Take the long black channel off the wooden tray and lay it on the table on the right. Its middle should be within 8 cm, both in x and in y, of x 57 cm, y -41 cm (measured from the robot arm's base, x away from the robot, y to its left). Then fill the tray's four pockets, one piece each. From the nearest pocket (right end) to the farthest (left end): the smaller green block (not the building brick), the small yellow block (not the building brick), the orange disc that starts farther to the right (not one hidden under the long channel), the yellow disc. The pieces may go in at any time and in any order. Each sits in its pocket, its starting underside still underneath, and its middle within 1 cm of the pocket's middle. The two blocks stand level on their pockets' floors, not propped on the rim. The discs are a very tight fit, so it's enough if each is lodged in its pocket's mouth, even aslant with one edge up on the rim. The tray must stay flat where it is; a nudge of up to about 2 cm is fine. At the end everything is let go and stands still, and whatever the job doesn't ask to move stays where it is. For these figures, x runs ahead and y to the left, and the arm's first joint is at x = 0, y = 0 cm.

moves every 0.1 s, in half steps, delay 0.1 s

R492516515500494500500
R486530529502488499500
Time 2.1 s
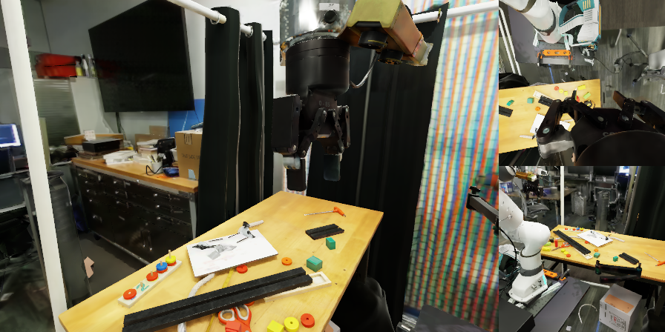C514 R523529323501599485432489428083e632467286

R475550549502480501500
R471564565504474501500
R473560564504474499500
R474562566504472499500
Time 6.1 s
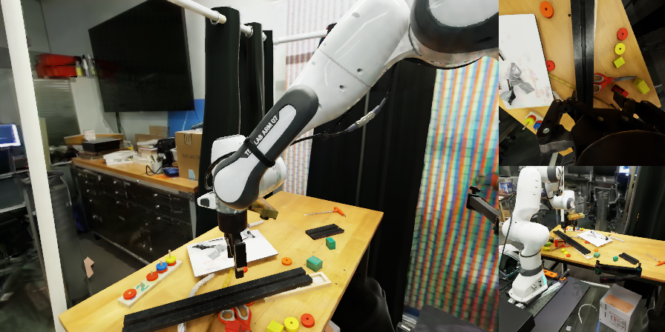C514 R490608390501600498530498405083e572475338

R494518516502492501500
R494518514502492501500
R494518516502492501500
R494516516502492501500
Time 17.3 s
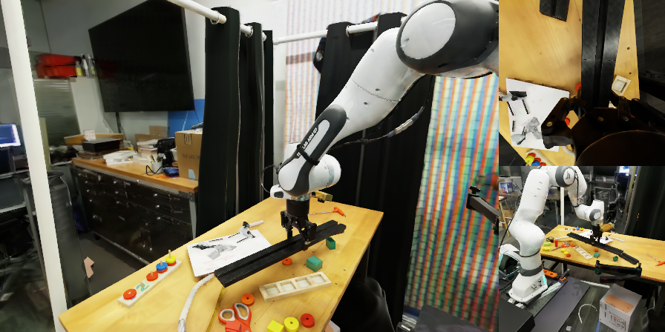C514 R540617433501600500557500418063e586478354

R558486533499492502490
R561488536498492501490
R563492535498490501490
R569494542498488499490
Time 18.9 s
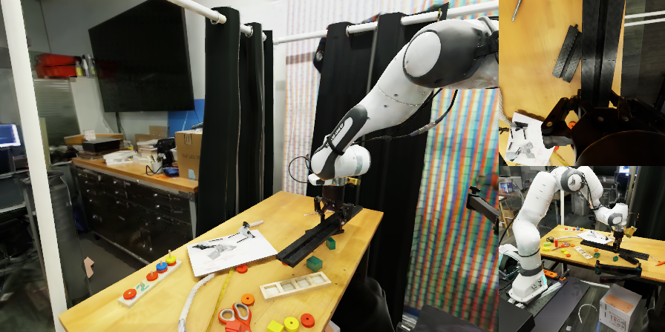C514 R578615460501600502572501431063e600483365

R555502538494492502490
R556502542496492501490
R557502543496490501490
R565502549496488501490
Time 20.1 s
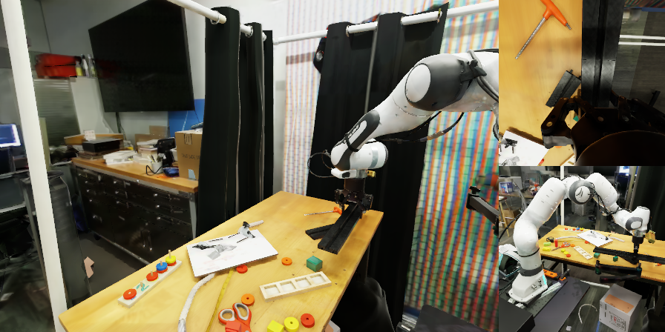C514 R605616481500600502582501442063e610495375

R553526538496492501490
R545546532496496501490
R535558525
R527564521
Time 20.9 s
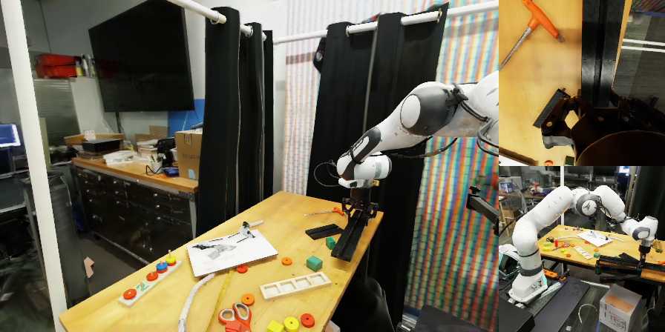C514 R614629487500600500584500445063e613508382

R508530506
R510526505e521522508
R509522503e521520506
R507520504
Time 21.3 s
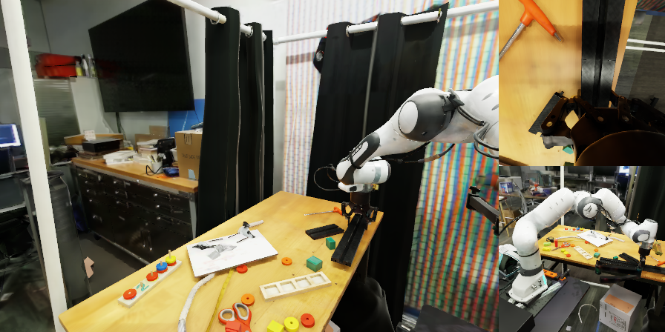C514 R615633487500600500584500446063e614511384

R506520505
R504514505
R503512503
R503510503
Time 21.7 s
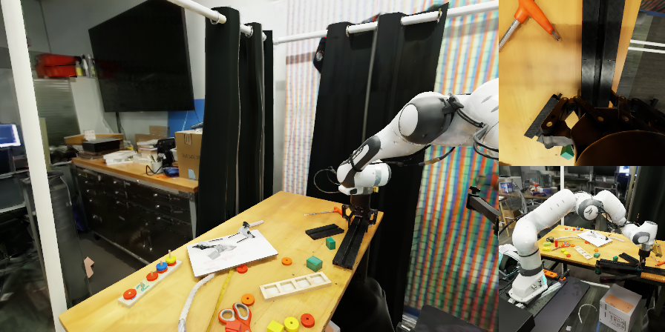C514 R615636487500600500584500446063e614512384

R503506503
R503504503
R503502503
R505502503
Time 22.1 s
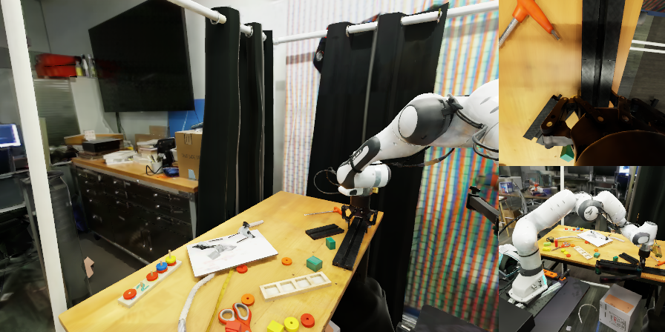C514 R615636488500600500584500446063e615513384

R504502501
R504502501
hold
hold
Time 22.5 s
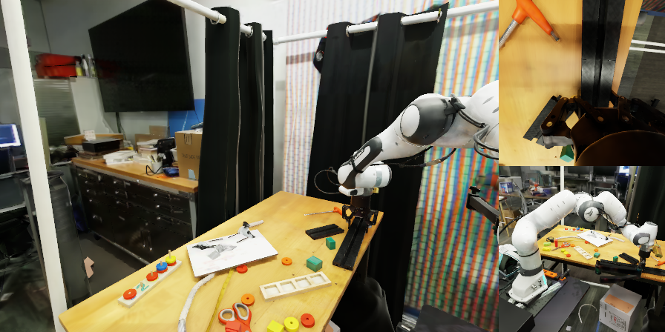C514 R616637488500600500584500446063e616513384

hold
hold
hold
hold
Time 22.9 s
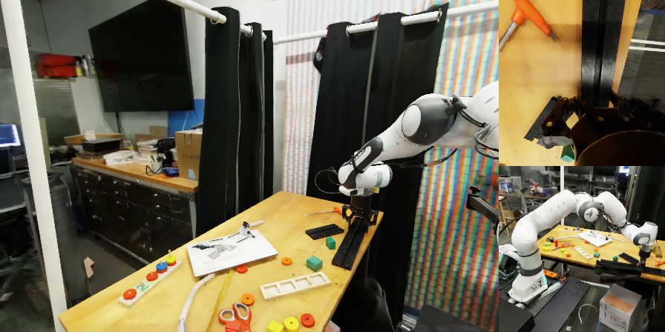C514 R615637488500600500583500445063e616513384

hold
hold
R500500500499498498514
R500498500499498498514
R500498500499500498514
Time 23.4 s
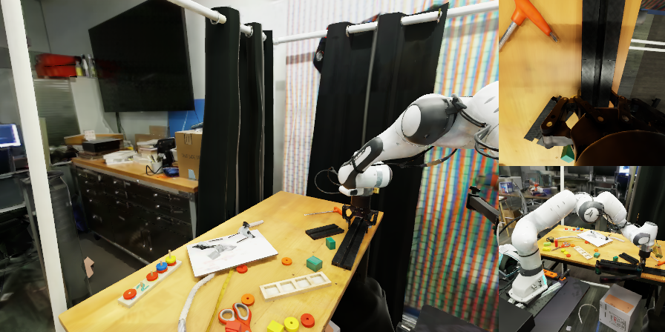C514 R615637488500600500584500445068e616513384

R499498498500500500509
R499476496
R501454496
R490420488498516501500
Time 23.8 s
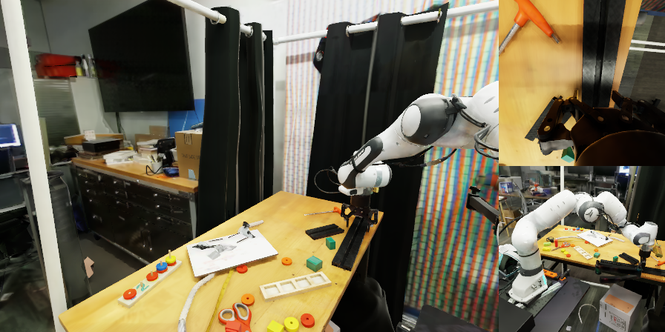C514 R615635489500600501584501445077e616512384

R480390477498530499500
R459396454496540501500
R439416430494542502500
R435442415494540502500
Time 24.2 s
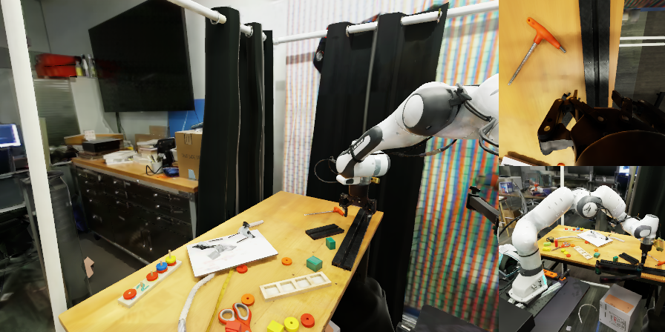C514 R611622490500600503574502433077e614506381

R434468405494540500500
R434482405494540502500
R438488410498540501500
R438490412498540501500
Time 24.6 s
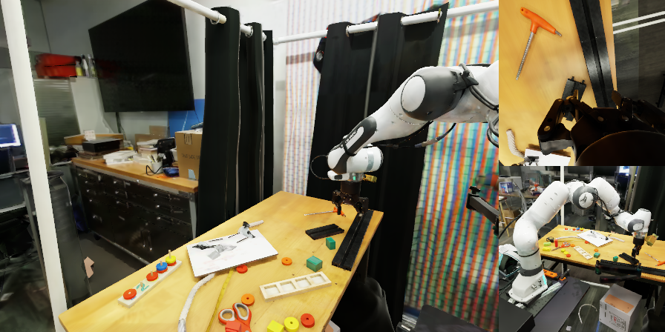C514 R599620480501600500560500420077e608497377

R438488412500540500500
R441486415501540502500
R442486417501540502500
R450484423501536502500
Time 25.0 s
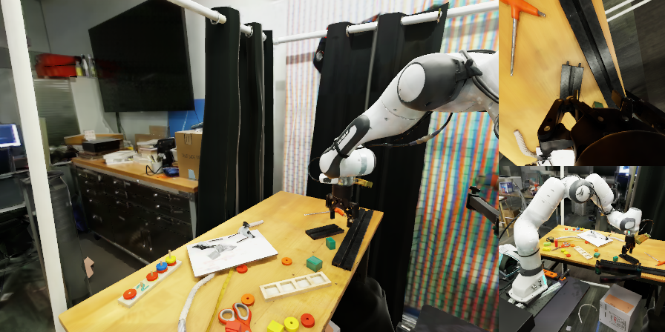C514 R589620472501600499546499411077e604493373

R458486431501532502500
R467486439501528502500
R481486451501522502500
R487492458501518502500
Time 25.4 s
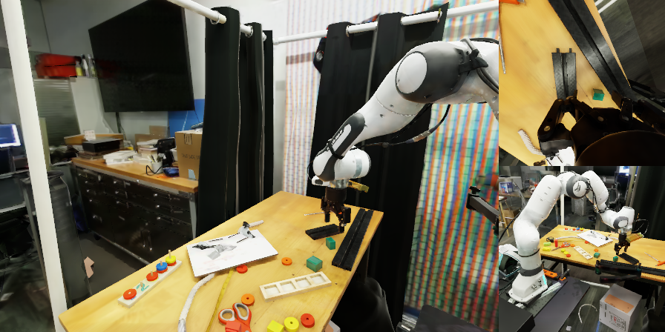C514 R580620465501600499532499405077e600489370

R492496465502516501500
R494500466502514501500
R495500468501512502500
R493498471501510502500
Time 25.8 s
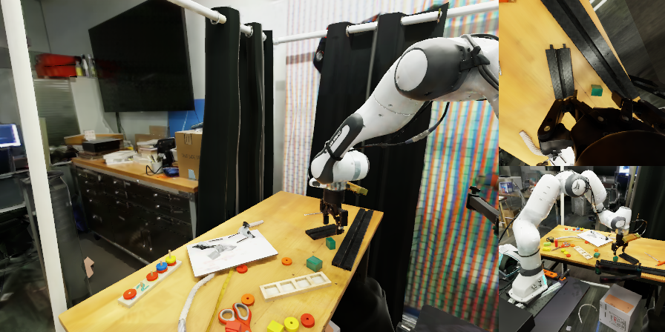C514 R578622462501600499526499403077e598488369

R494496473501510502500
R494498473501510502500
R497496476501508502500
R502494479501506502500
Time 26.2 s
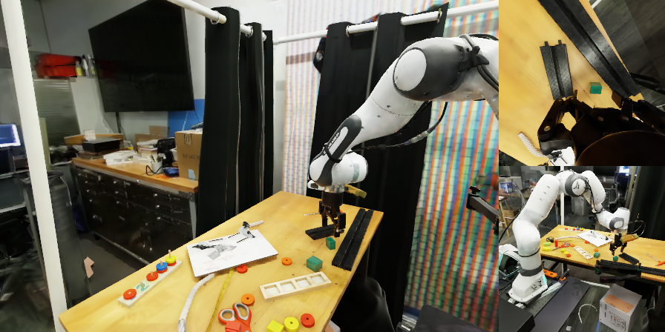C514 R576623460501600499523499403077e598488369

R505490482
R506490484
R506488484
R506488484
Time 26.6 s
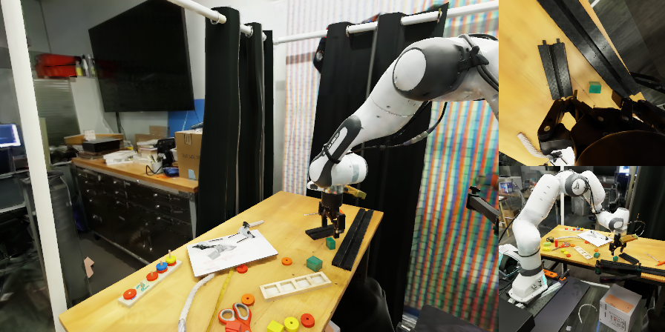C514 R576623460500600499522499403077e597487368

R506488486
R505490488
R502494493
hold
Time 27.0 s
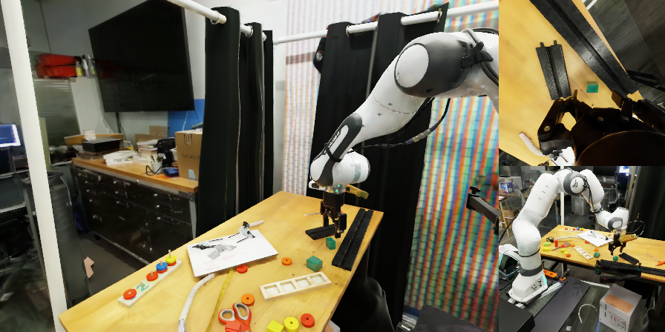C514 R576622458500600499521499402077e597486367

hold
R499504502
R499504504
R499504504
R499502504
R499504504
R499502504
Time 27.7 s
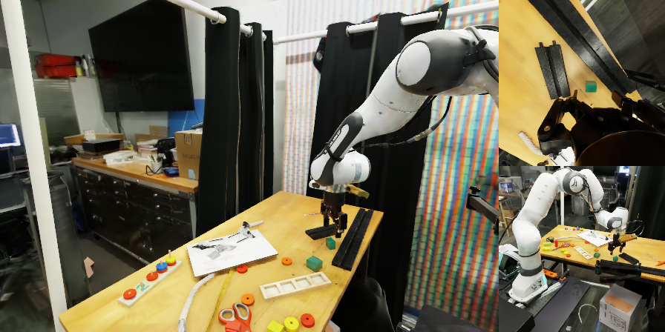C514 R576621457500600499521499402077e597485366

R499502504
R499502504
R499502504
R499502504
R499502504
R499502504
R499504504
R501504502
R501504502
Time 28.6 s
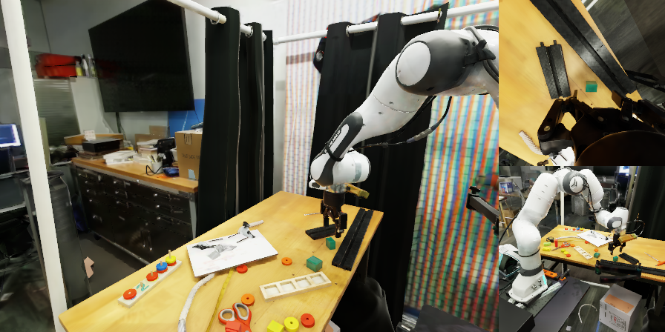C514 R576621458500600500521500402077e597486366

hold
hold
hold
hold
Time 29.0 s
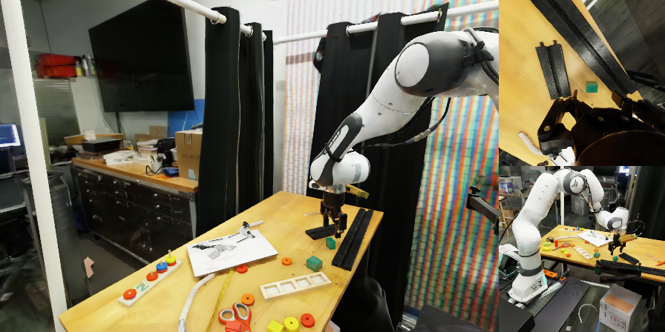C514 R576622458500600500521500402077e597486367

R500514500500502500475
R498524501500502500475
R498530501500502500477
R499532502502502499487
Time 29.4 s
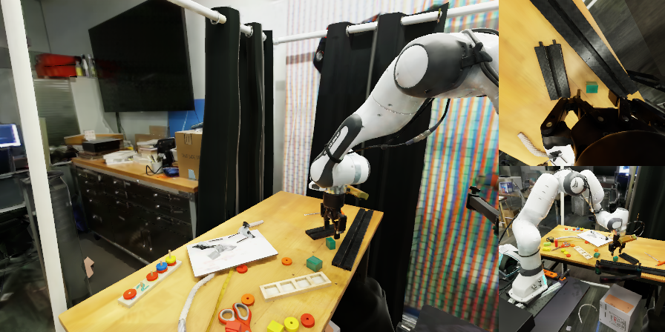C514 R576624458500600499521499402055e597487368

R497528503
R497524505
R497520505
R497518505
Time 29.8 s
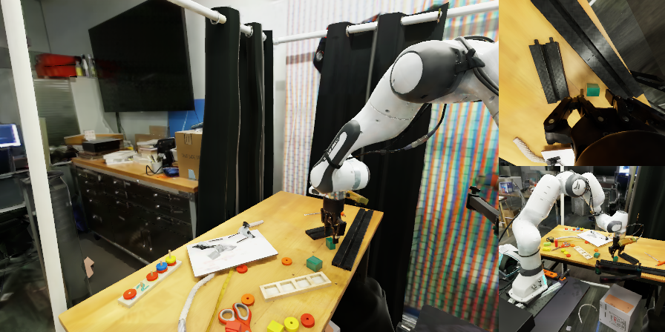C514 R576628458500600500521500402052e597489369

R497518503
R497514503
R497510503
R497504503
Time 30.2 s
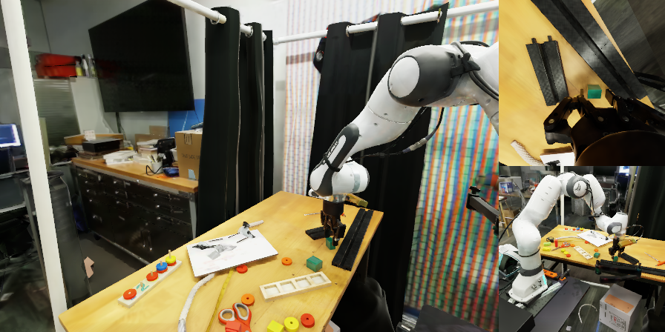C514 R576631458500600500521500402052e596490370

hold
hold
hold
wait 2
R499500498499502498460
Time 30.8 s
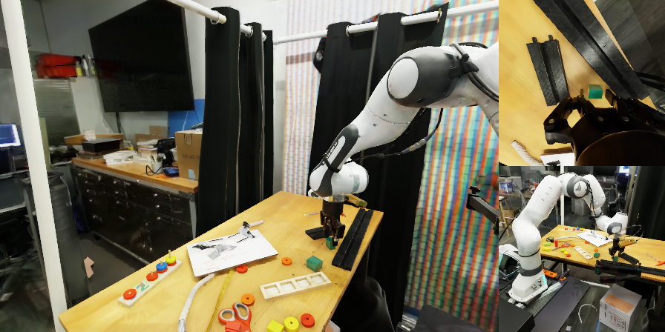C514 R576631459500600500521500402052e596491371

R499500498499502498460
R501500498499502498460
R501500498500502500460
R502502499500500500468
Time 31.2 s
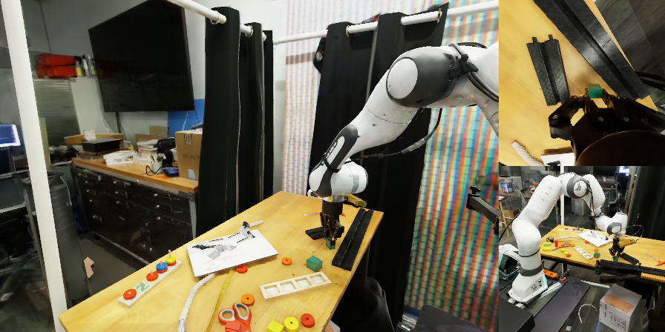C514 R576631459500600500520500402031e596491371

R502502499500500500468
R502502499500500500468
R502502499
R502502499
R502502499
R502502499
R502478499
R502454499
R496418487
R489384472498496501490
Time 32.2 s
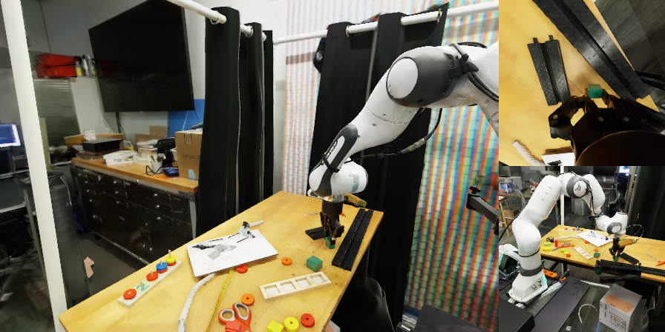C514 R575629460500600501520501402031e596489369

R478388442
R465408412498494499490
R457432392498494499490
R464456402496496499490
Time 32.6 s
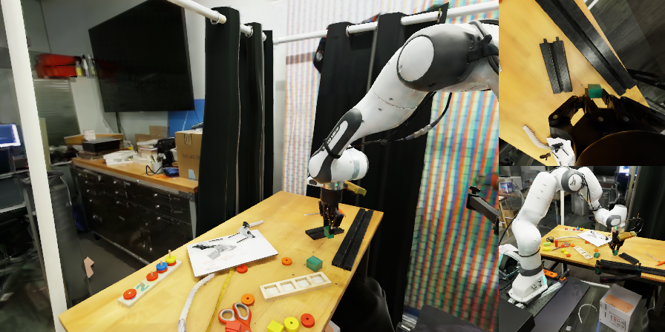C514 R571617454500600501522501402031e596482363

R466470402
R467476403499496498490
R464480400
R468480414
